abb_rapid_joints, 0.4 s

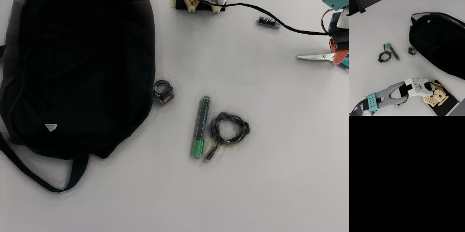R joints -68 39 -21 53 -62, 122 277 14, 12 30 -95, -99 -4 -14, 24. Camera 380 -23 534, -20 -5 -98, -6 100 -4
MoveAbsJ [-67.6,38.8,-21.2,53.4,-62.0], vmax, fine, tool0;
g_MoveTo 23.9;

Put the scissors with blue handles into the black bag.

MoveAbsJ [-67.5,37.2,-24.8,58.8,-61.9], vmax, fine, tool0;
g_MoveTo 0.0;
